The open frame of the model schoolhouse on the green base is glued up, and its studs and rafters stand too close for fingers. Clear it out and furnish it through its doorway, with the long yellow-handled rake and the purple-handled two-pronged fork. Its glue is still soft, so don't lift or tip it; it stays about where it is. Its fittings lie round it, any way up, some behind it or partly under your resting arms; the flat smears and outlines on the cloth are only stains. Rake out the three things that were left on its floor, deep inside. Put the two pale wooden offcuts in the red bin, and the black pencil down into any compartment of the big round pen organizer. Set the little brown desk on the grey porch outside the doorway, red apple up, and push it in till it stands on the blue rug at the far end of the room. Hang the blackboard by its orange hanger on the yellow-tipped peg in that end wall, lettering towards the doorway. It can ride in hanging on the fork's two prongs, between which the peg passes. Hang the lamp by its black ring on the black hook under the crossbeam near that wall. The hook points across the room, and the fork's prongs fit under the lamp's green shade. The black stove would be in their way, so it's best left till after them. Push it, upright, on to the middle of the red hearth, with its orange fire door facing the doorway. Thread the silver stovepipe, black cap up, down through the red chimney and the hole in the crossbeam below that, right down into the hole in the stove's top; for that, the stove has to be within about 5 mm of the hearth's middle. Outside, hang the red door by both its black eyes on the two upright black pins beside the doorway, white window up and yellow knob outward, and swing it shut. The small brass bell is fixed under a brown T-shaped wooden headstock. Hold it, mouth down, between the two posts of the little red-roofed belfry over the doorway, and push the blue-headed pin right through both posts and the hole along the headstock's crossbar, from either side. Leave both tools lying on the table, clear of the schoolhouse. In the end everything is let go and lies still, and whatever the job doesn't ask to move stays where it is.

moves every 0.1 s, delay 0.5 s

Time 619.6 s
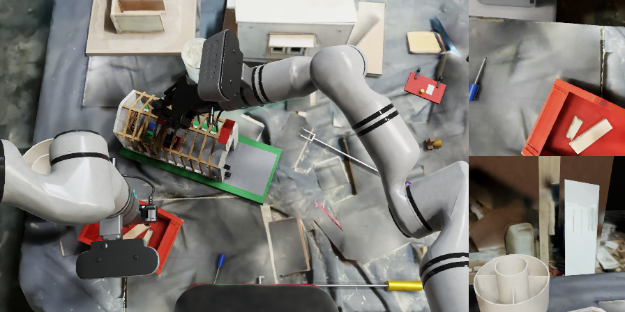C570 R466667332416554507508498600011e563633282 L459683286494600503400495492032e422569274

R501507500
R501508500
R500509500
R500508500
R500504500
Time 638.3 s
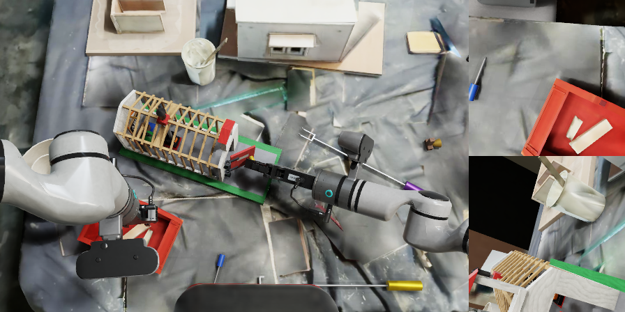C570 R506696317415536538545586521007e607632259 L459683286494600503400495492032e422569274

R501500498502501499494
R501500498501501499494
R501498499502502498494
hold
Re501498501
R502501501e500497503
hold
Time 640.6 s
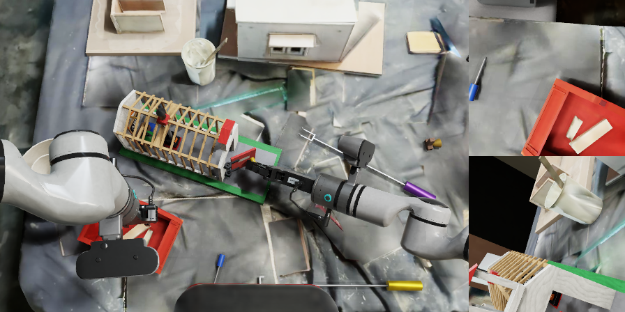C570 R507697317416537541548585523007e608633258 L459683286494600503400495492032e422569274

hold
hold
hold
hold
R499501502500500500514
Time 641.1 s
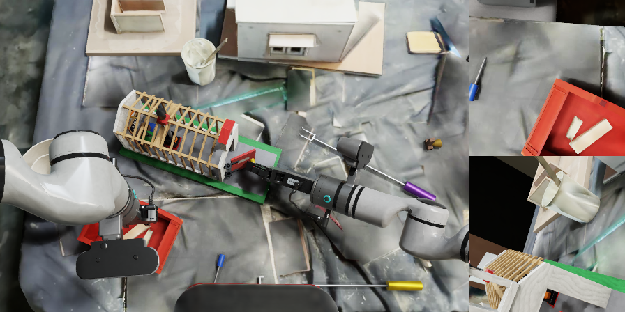C570 R507698317416537541548585523007e607634258 L459683286494600503400495492032e422569274

R498500505500500500513
R496499508500500501510
R495499509
R494499509
R494499507
R494499505
R495499504
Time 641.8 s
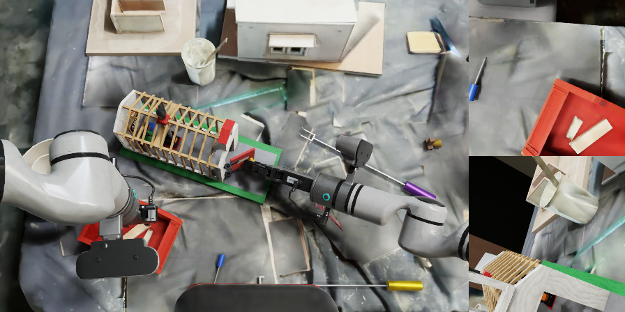C570 R506699319416537541548585523019e606634259 L459683286494600503400495492032e422569274

R494499505
R496500504
R496500503
R496500503
R497499501
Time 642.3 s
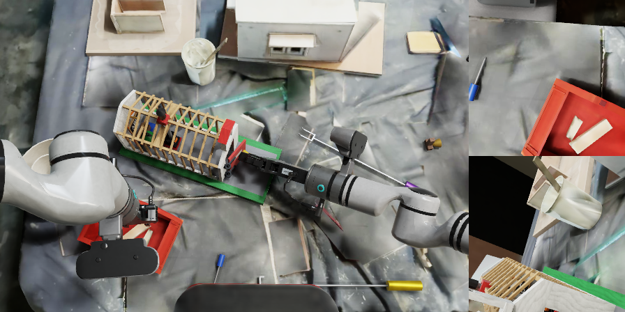C570 R504699322416536541548585523019e603634262 L459683286494600503400495492032e422569274

hold
hold
hold
hold
R499500501
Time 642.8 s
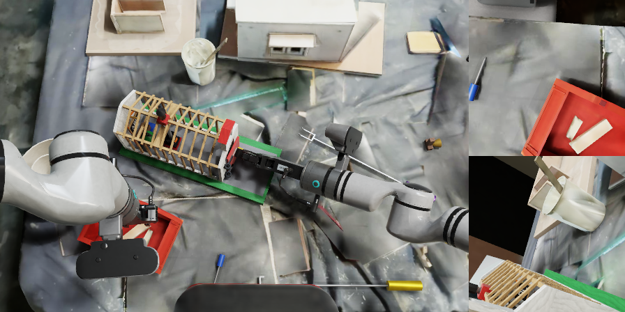C570 R502699323416536541548585523019e602635264 L459683286494600503400495492032e422569274

hold
R498500501
R498500501
R498500501
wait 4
R508496496 L510501500498503500490
R516493493 L520501501496505500490
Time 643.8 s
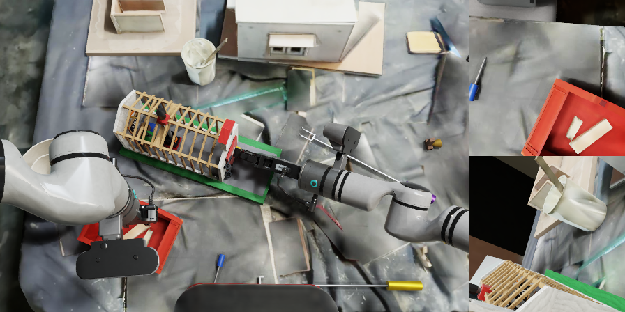C570 R502699324416536541548585523019e603634263 L459683286494600503400495492032e424570275

R524492492500500495500 L528501500495507499493
R526491491501499492500 L529501499494508499500
R527491495502499487500 L530502498493507500500
R526494497503499482500 L531503498493507500500
R524492499504498481500 L531505498493508500500
R524492500503499481500 L530506498493508500500
R525492499503497481500 L529509497493507500500
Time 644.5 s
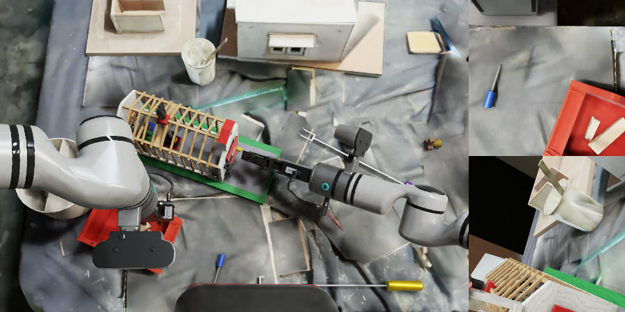C570 R508694320417540540551583524019e607627262 L468683287495600497400495502022e430573279

R526492499503494481500 L529511497494507500500
R528492500502492482500 L528512497494507499500
R526490500502491483500 L528513497493507499500
R524491499506493485500 L526515497494507500500
R513495500504496491500 L516509495496504500500
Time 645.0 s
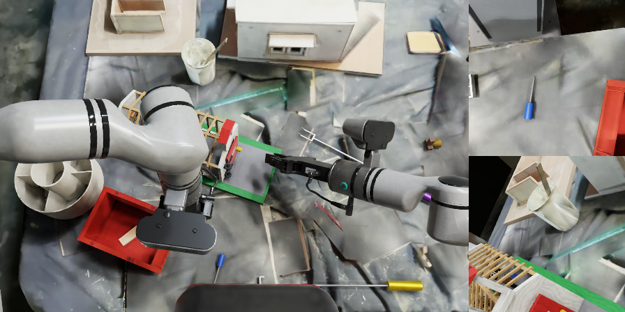C570 R522692317435565539576558530019e610605265 L485686288494599485401497517022e445582285

R506499500498499496500 L506503495
R501499500496499499500
R502499502494499502500
R514498500494494496500e521523483 L511505500498503500500
R524497498493490490500e523523482 L511505500498503500500
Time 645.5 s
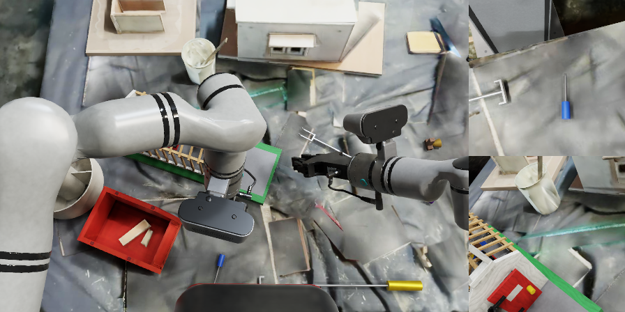C570 R532689317448577537583537541019e606587269 L496692287494597477404500526022e456591287

R530498486490486488500e516514486 L506503496
R527497480490484489500e506504494
R525497490494487489500
R524497495496486489500
R522496496496485490500
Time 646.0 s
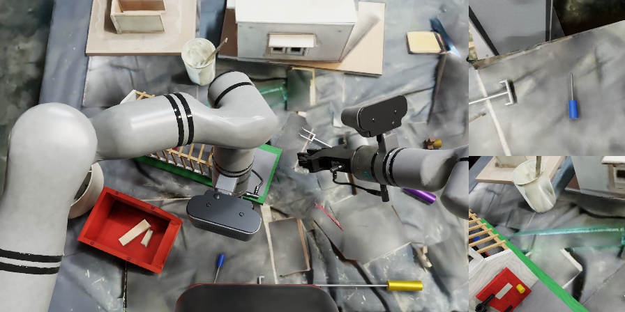C570 R537688320453582533583528547019e607588268 L499693287493597476404500528022e459593287

R521497495496486490500
R520496495496485490500
R520496495496484490500
R520497494496485491500e492503509
R521498494496485491500e492504509
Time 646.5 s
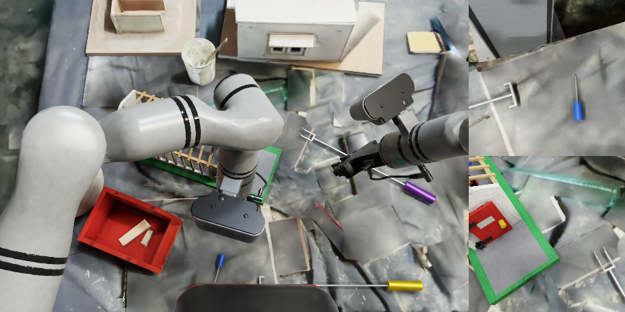C570 R552688314468594511573517566019e609589267 L499693287493597476404500529022e460594287

R521498494495484490500
R520497496495484490500
R519497497496484491500
R521498497496484491500
R521498499496484490500
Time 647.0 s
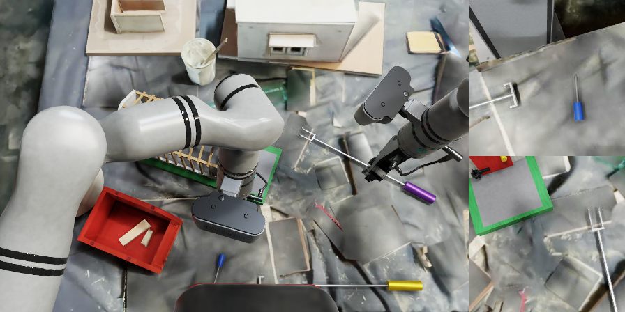C570 R566687311487599498557509582019e604589271 L499693287493597476404500529022e460594287

R521498502497484490500
R520498504497484491500
R522498507497484491500
R522498511497483491500e494508506
R520498519499485493500e495510506
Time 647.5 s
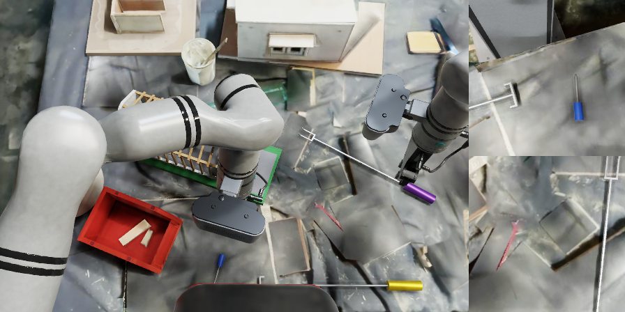C570 R580686310510599491534505594019e599589276 L499693287493597476404500529022e460594287

R517500522500487495500
R514500521500489497500
R508501519500491499500
R505501517500493499500
R502501514500494500500
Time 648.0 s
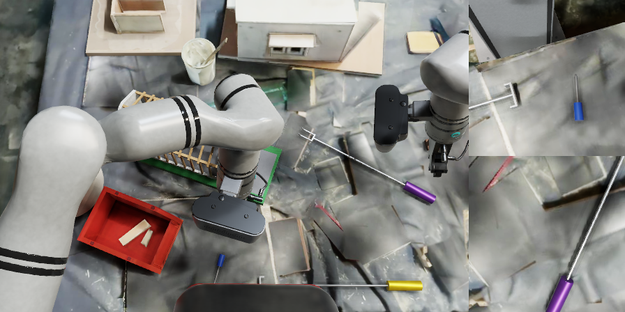C570 R595685318532594495506503600019e595591279 L499693287493597476404500529022e460594287

R500501511500495501500
R500501508500496501500
R499501506500496501500
R499501506499496501500
R499501506499497500500e499507502
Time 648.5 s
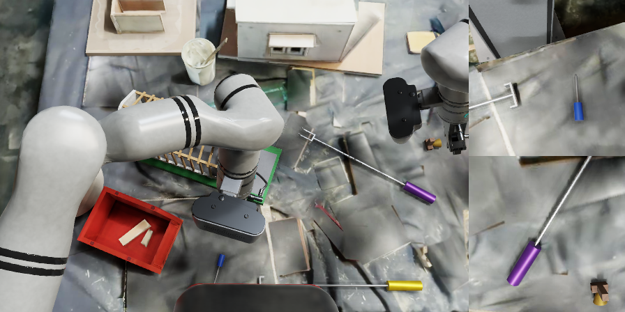C570 R601684327537593501494501600019e593593281 L499693287493597476404500529022e460594287

R498502505500497500500
R498504503499497501500
R498502501498497502500
R496502500499498502500
R495502499
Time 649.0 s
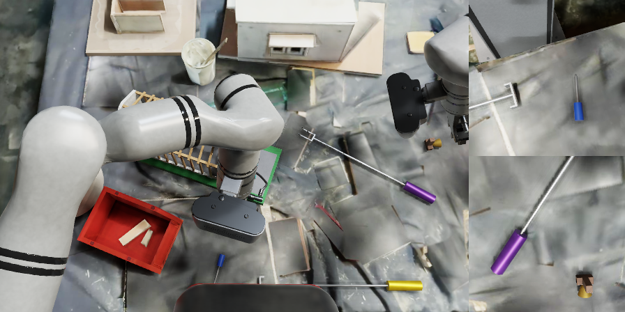C570 R603683332539592504490499600019e592594281 L499693287493597476404500529022e460594287

R496502499
R496501499
R496501499
R497501499
hold
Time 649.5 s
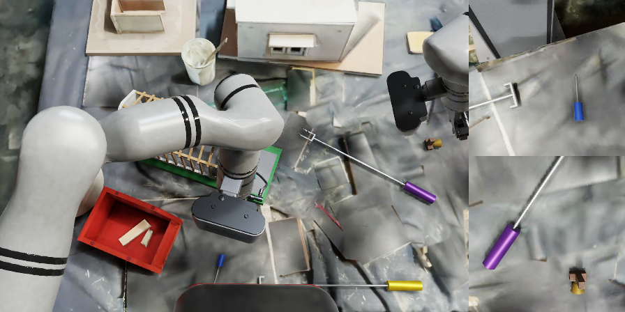C570 R604684333539592505489499599019e592595282 L499693287493597476404500529022e460594287

hold
hold
hold
hold
R498510500 L498507493
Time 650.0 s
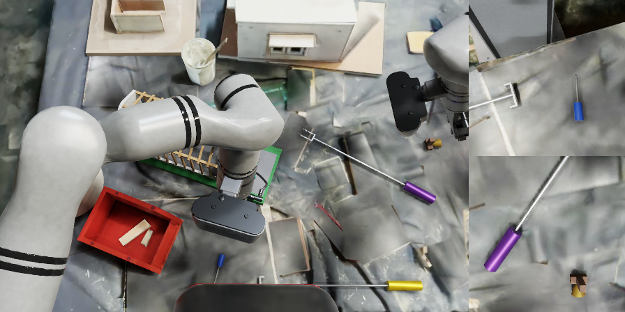C570 R603684332538592505488500599019e592596282 L499693287493597476404500529022e460594287

R496520500 L496513486
R495530498 L492518483500499500500
R494530498 L492518484
R495524498 L493515487
R498519499 L495513491500499500500
R501517499 L495513492
R501516499 L496512492
R501513499 L497509493
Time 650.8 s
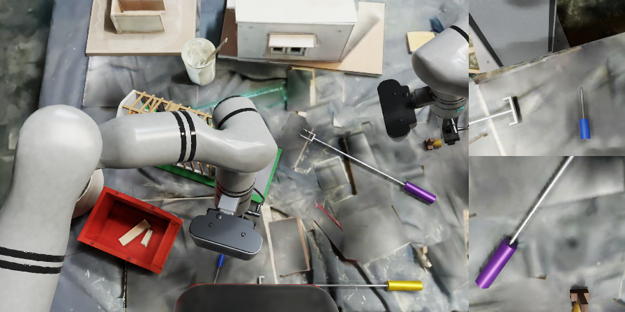C570 R601694333538592505488499599019e591600283 L497699279493597475404500528022e458595288

R502510499 L497508496
R503508499 L497508497
R504508499 L498508498
R504508499 L498508498
R504508499 L498508498
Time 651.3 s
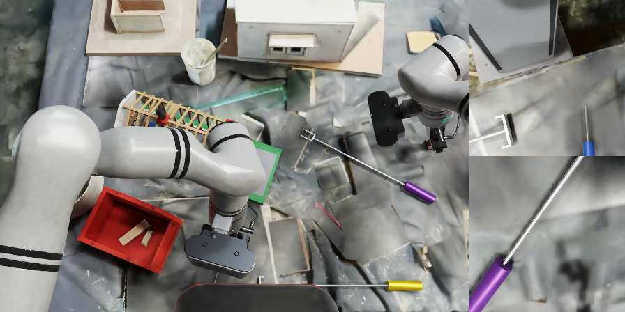C570 R600702333538593505488499599019e589606284 L496705275494597475404501527022e457598288

R502506499 L498506499
R501503499 L499503499
Re499506500 L499502500
Re500506500
R501502498
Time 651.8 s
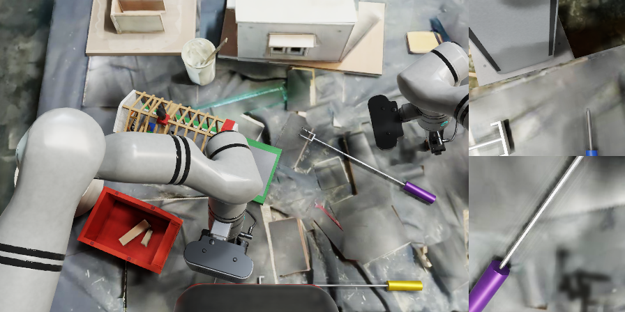C570 R602705333538592505488499599019e589608284 L495708274493597475404501528022e457599288

R501501498
hold
hold
L499501500
L500502500
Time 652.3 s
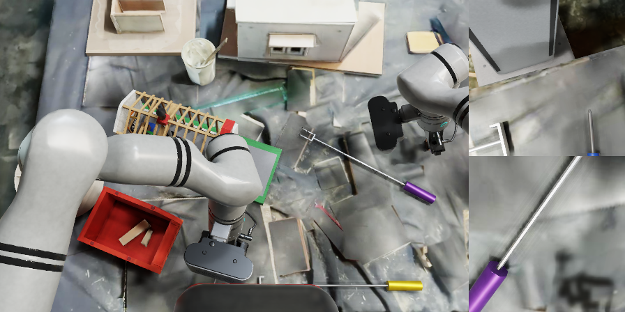C570 R602706333538592505488500599019e589609283 L495709274493597475404501527022e457600288

L500503500
L500504500
L500503500
L500503500
L500500500
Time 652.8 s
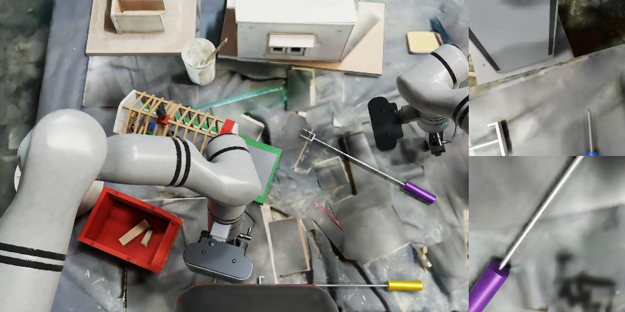C570 R602706333538592505487500599019e589609283 L495709274493597475404500527022e457600288

hold
L500499500
L500498500
hold
L500499501500500500493
L500500501500500500493
L501500501500500500495
hold
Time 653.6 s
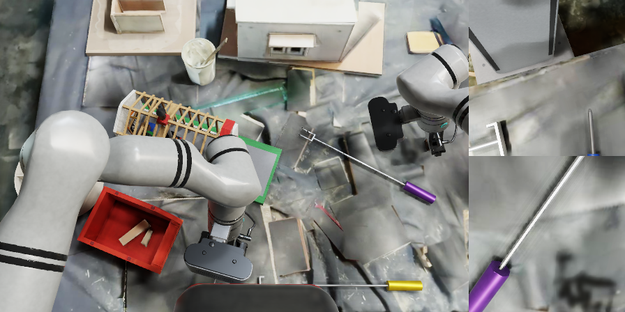C570 R602706333538592505488500599019e589610283 L495710273493597475404500527021e457601288

hold
hold
hold
hold
R500500500500501500481 L500500500500500500485
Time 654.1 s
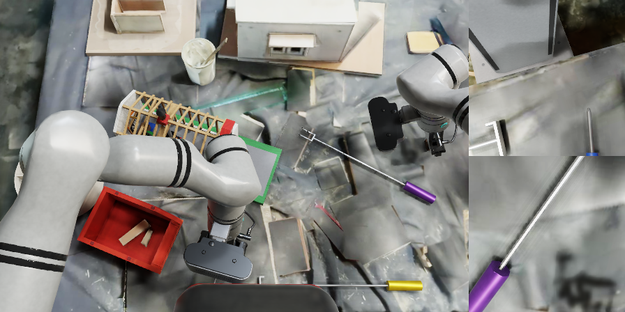C570 R602706333538592505488500599019e589610283 L495710274493597475404500527015e457601288

R500500500500501500481 L500500500500500500485
R499501500500500500492 L500500500500500500490
R499500501500500500494 L500500500500500500491
R499500501500500500494 L500500500500500500491
R499500500500500500494
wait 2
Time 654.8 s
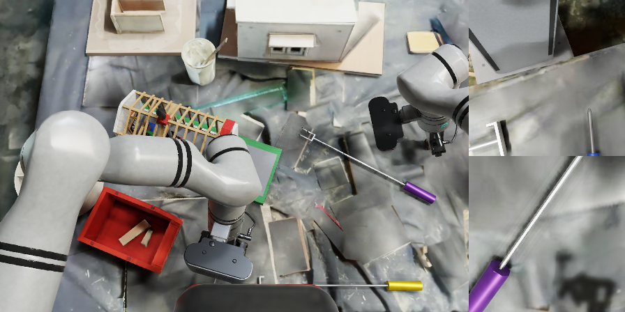C570 R602706332538592505488500599008e589610283 L495710274493597475404500527010e457601288

hold
hold
R500488500 L500488500
R500476500 L500477500
R490470500501501506494 L499471499497494501490
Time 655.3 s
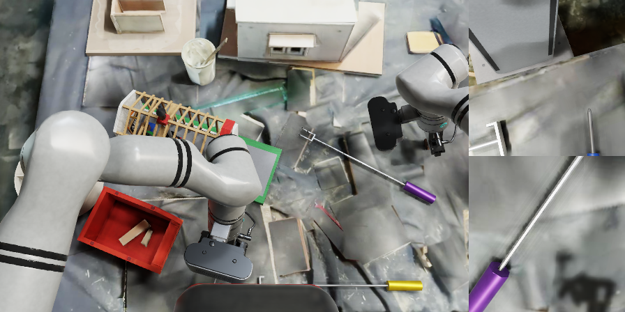C570 R602706333538592505488500599008e589608283 L495710274493597475404500527010e457600288

R479472498501503512494 L498471497493489502490
R473479496502504516494 L498475496490486502490
R470486495503504517494 L497480494489485502490
R485493496501503510494 L497490496494491502491
R484494497501503510494 L498491496494491502491
R472492495502503516494 L498487494490487502490
R482494497502502511494 L498491497493491501491
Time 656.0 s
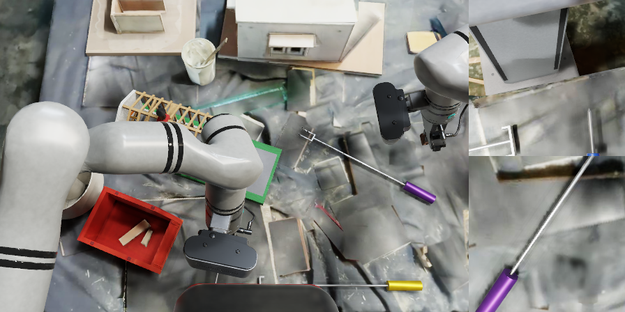C570 R593694331523597505491497600008e594602281 L495697272495594465401500515010e454596288

R486494496501503510494 L498491496494490502491
R473492495501504515494 L499487494491486503490
R482494497501503510494 L498492497493491501491
R483495496501503510494 L498493497493491501491
R472492495502503516494e515511486 L498490495490487502490
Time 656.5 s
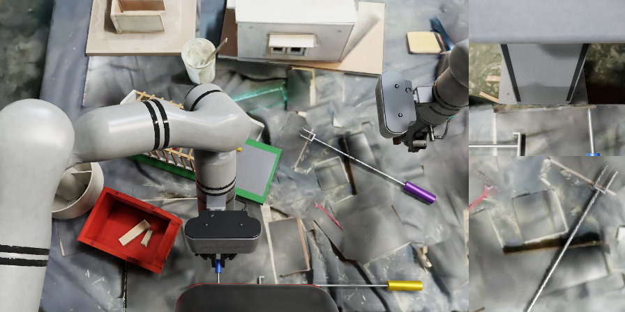C570 R581691329501600507497493600008e601600276 L494691269499588452400498497010e451597289

R483495497502502511494e511510489 L499493497494491502491
R485497495501503510494 L499494497493491502490
R472492495502504515494 L499491496490487502490
R482494497501503510494 L498496497493491502491
R483496496501502510494 L498496498493491502491
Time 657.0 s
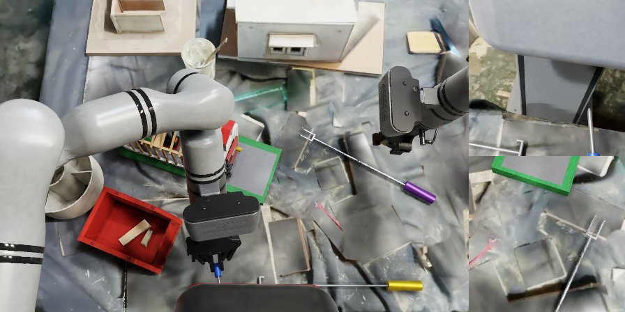C570 R566686327475596510504490599008e607601271 L494686266508579440403492477010e447600289

R472492496502503516494 L499494496490487503490
R482496495500502511494 L498497497494491502491
R482496495500503511494 L498497497493491501490
R471491496502504516494 L498495498490486502490
R481496496501502510494 L497498499494490502490
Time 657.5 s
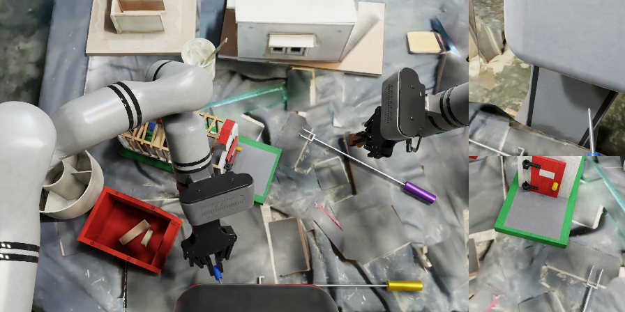C570 R554683325455588515511489599008e612606265 L494682265517571432409484461010e444603289

R481496496501502510494e502521489 L498498499494491502490
R471491496502503516494e502529484 L500496499490487503490
R480498494500503511494 L498498500493491502490
R480497495500503511494 L498499498493491501490
R471491496502503516494 L499498498490487502490
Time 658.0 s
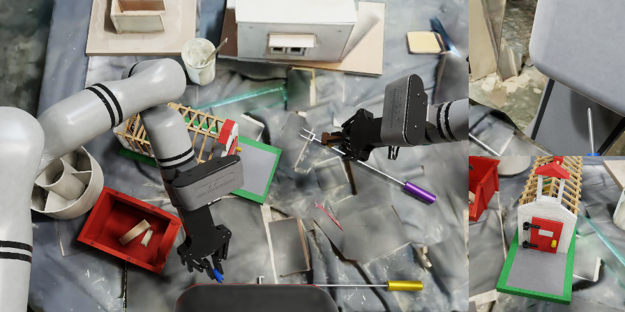C570 R543679323438576519518490598008e615614259 L493680264528562427418476448010e439607289

R480495495501502511494 L498500499493491502490
R480495496501503511494 L498500500493491502490
R472491497502504516494 L499498500490487503490
R480495495500502511494 L498500500493491502491
R480494496500503511494e489527488 L499500500493491502491
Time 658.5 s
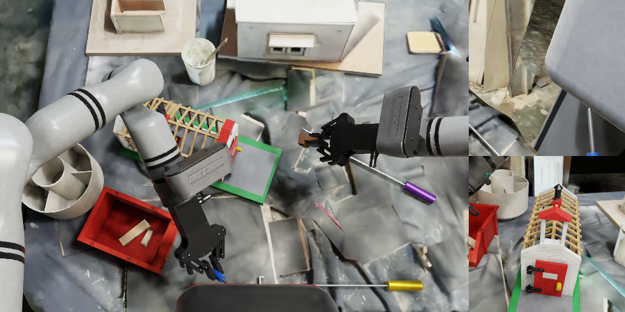C570 R531676321423560523524493597008e615623254 L494679263539553425429466439010e435610288

R472490497502504516494e482537482 L500500500490487503490
R468494494501503516494 L498501501489484503491
R470493497501503514494 L498501502489484503490
R473495502501502508494 L498500504489484503490
R475499505499501503494 L498500504489485503490
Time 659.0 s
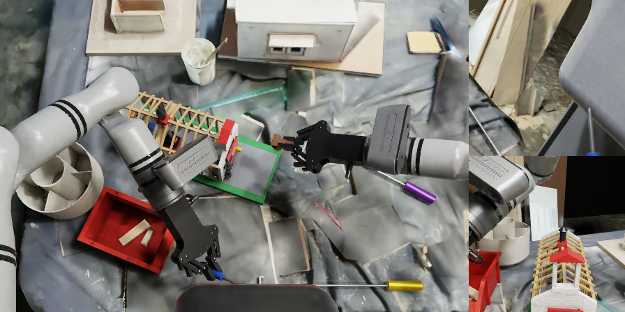C570 R518672319413539529530496595008e610636247 L494678263551544426443453433010e428615285

R486498505 L498500505488485503490
R496499501 L498500506488484503490
Re497504499 L497499507489484503491
L497499509489484503490
L497499511489484503490
